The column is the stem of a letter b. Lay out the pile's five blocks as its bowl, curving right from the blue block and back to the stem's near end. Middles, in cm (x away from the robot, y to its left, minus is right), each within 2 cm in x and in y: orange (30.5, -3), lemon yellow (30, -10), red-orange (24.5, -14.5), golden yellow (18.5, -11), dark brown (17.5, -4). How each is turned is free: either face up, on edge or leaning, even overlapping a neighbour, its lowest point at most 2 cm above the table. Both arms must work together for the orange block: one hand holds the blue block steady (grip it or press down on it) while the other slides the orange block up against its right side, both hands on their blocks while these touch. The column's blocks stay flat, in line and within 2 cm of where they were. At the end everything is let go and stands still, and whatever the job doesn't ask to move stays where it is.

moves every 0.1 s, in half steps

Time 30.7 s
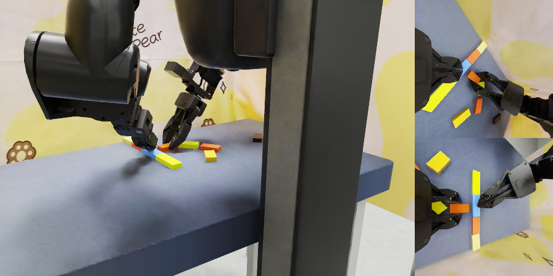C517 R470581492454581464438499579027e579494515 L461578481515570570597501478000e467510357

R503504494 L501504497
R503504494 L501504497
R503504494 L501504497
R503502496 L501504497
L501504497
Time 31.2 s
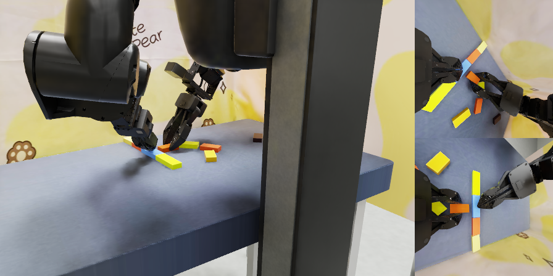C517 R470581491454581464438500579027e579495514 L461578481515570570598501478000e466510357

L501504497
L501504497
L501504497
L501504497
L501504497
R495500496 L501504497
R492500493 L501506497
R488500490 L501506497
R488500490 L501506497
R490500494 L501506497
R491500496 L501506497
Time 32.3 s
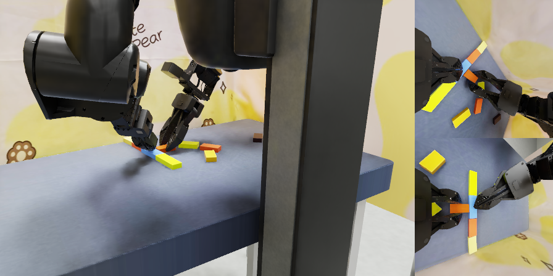C517 R468581488454581463438500578027e577496514 L461578481515570570598501478000e466510357

R494502497 L501506497
R494500497 L501506497
R495500498 L501506497
R496498497 L501506497
R497498499 L501506497
R497498499 L501506497
R497500499 L501506497
L501506497
L501506497
L501506497
L501506497
L501506497
L501506497
L501506497
L501506497
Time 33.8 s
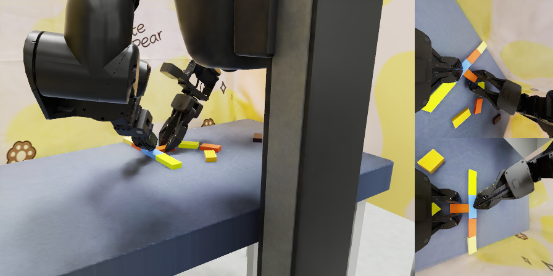C517 R468581488454581464438500579027e576496514 L461578481515570570598501478000e466510357

R497498499500500500515 L501506497
R497498499500500500515 L501506497
R497496499500500500512 L501506497
R499494503500500500505 L501506497
R499478503 L501492497
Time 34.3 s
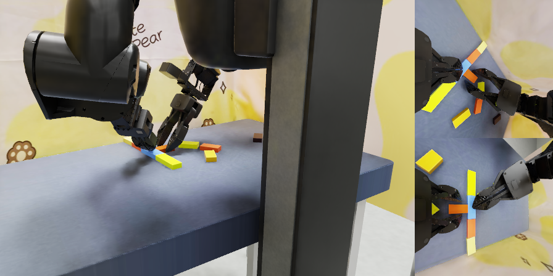C517 R467581487454581463438500578041e577496514 L461578481515570569598501478000e466510357

R500462504 L501480497
R512446514502514499500 L487470489500498500514
R526440520502528499500 L472460485504498500513
R548460522502548499500 L450446470504494500537
R565482525503562496500 L436434459503490501530
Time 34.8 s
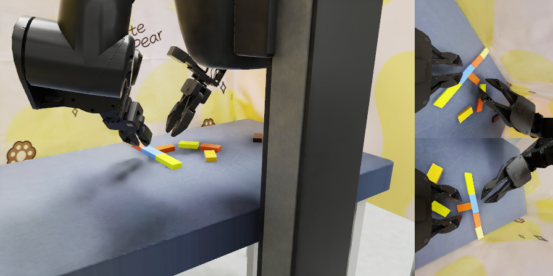C517 R474571493448583479462499592041e586496511 L454572474514572569598499482024e466506352

R577494523501566493500 L428428452504488503540
R574492525499568494500 L426426453504490503535
R576494528497570495500e558558382 L432436457504490503540
R577494527497570495500e543560362 L439442466504492503531
R579498526495572494500 L460456476503494501527
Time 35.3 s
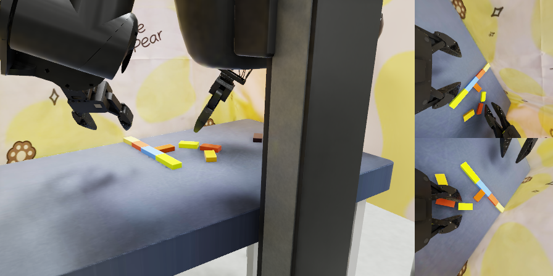C517 R494569501450586513523498597041e600508485 L439558462508572569599499490080e468499343

R581500530495572494500 L471464488504496503516
R581502530493572495500 L488478499504498503508
R582504527493572495500e491516371 L496486505
R583504529494572497505e488504391 L499488507
R586508530493570495505 L500488509
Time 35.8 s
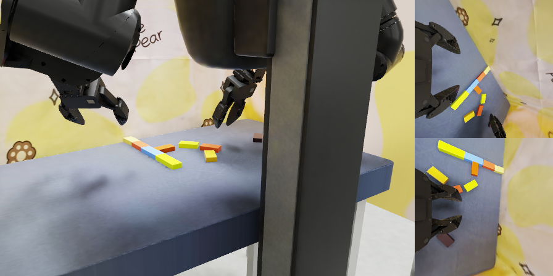C517 R514569509471589536577499564043e597515451 L436556460506572569600500492092e469498342

R584506526491570496500 L500488509
R580504528492572497500e471494427 L500488509
R582504527492572497500e481492447 L499492507
R583510524492568497500 L500494504
R570510522493560499500 L500496504
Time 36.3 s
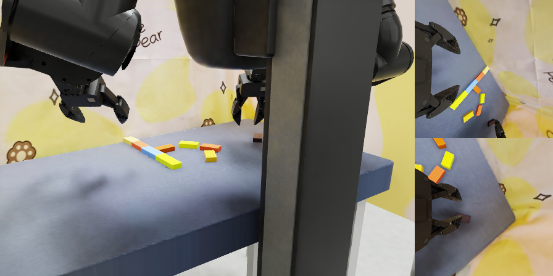C517 R533570517498592540600500505045e588514434 L436555461506571570600500492092e469498342

R562510519495552498500
R543510513496536500500e513496502
R529512507496524500500e523496509
R515508503499510498500
R504502498
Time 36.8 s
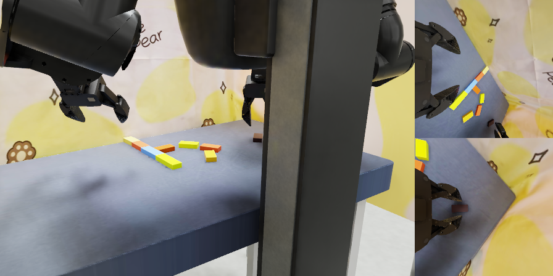C517 R541572520508593537598500480045e588514433 L436555461506571570600500492092e469498342

hold
hold
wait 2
R501518502
R499536503500502500500
R501542497
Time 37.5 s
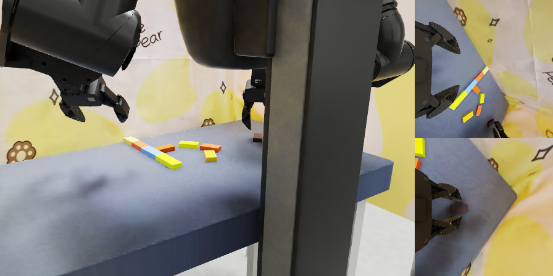C517 R541576520508592537598500480045e589513433 L436555461506571571600500492092e469498342

R500540496e539494523
R500530496498502501492e550492530
R502522495497498499492
R497510495499498498473
R499504498500500500477
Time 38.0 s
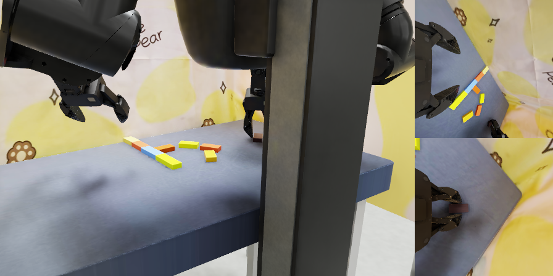C517 R542581520508593537598500479030e595512437 L436555461506571570600500492092e469498342

R497490499500500500484e535492527
R500478500500500500490e540492533
R496458497500496500490
R490444494501498502491
R493464499
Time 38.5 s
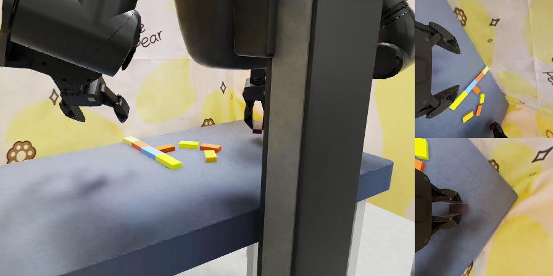C517 R541573519508593537598500479027e600511441 L436555461506571570600500492092e469498342

R498490501e506500508
Re507500510
hold
hold
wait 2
R489494488499486498490
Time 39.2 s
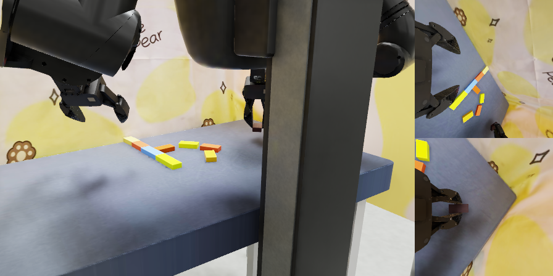C517 R540572518507593537598500481027e602511442 L436555461506571570600500492092e469498342

R476488476499472498490
R458486459500452500490
R447488446501438502490
R441492439500432500490
R441496439500430500490
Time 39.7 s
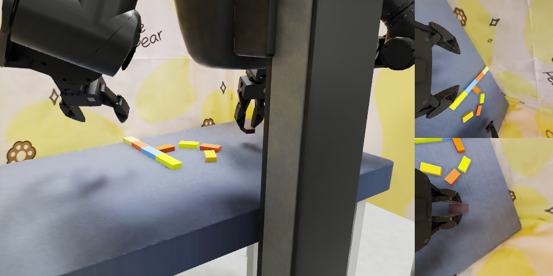C517 R529571505489593535595500530027e610508451 L436555461506571570600500492092e469498342

R436494443501430502490
R439494444501430502490
R436494443501430502490e483510563
R436494448503430501490e470514568
R434494447501432502490
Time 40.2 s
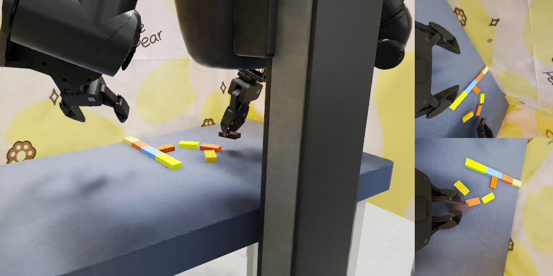C517 R514570489470593521558501581027e607508468 L436555461506571570600500492092e469498342

R436494448503430501490
R435496446504430503490e443504598
R435496448502430504490e434500602
R439496448503430501490
R436494450503430501490
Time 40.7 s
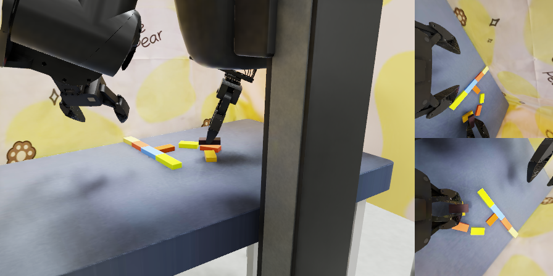C517 R499570472463593497498502600027e592510489 L436555461506571570600500492092e469498342

R442506454504438503490e417472600
R450518465505448502490e427456602
R472528476504462500490
R480530488504474500490
R494534497502486499490
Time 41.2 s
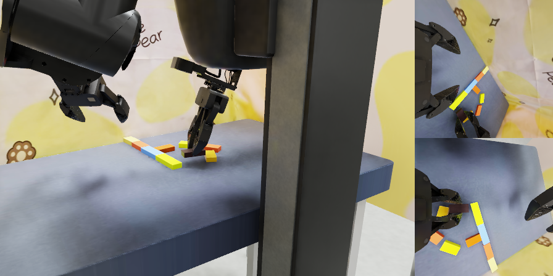C517 R489576464465593485463501593027e577503506 L436555461506571570600500492092e469498342

R498536501e491480525
R504528507e495482521
R505520509
R499508507503500501516
R500502504502500499516
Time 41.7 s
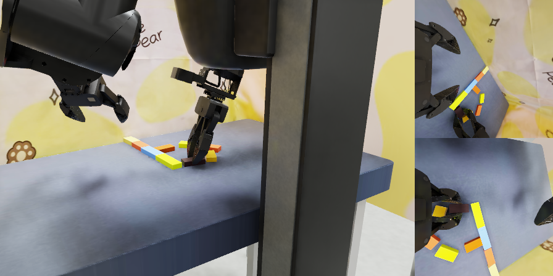C517 R490581464466593485462501593033e576501509 L436555461506571570600500492092e469498342

R497498504502500499512
R496498505501500502505e496492509
R497498504e498490510
R502500508
hold
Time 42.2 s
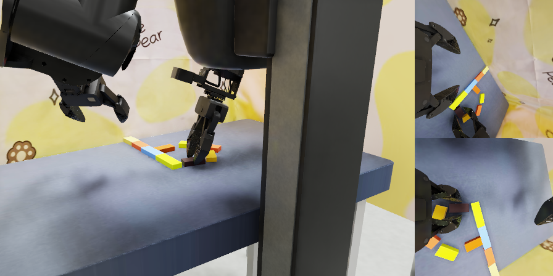C517 R490581464465593486462500593041e576500510 L436555461506571570600500492092e469498342

hold
hold
hold
hold
hold
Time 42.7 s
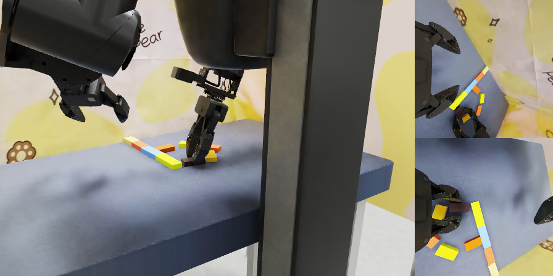C517 R489581464465593486462500593041e576499510 L436555461506571570600500492092e469498342

R500484500
R499466498
R501452511500506500500
R509446518498510501500
R520454530498516501531e532476517
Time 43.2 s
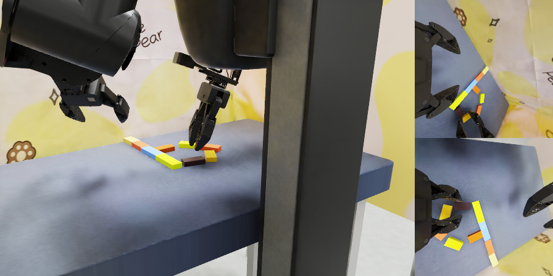C517 R492571466465593487467501594045e578498511 L436555461506571570600500492092e469498342

R529464541500522500531e543468522
R529464546503520501538
R525458539501518502523
R517466525500512500519
R513480516500508500511e515476515
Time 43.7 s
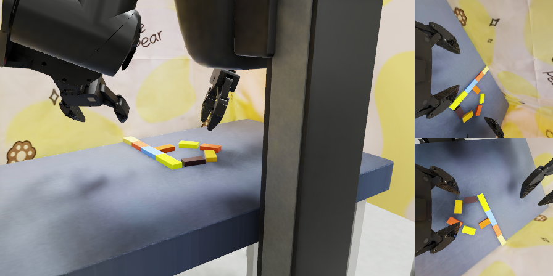C517 R498562475463593493481500598088e586492514 L436555461506571570600500492092e469498342

R505490506500504500506e507482512
R503498505
hold
hold
hold
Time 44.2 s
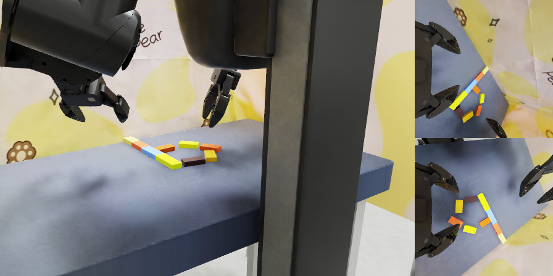C517 R498562476463593493483500598092e587490516 L436555461506571570600500492092e469498342

hold
hold
hold
hold
hold
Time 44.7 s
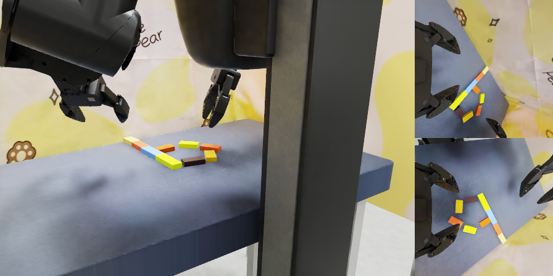C517 R498562476463593493482500598092e587490516 L436555461506571570600500492092e469498342

hold
hold
hold
hold
hold
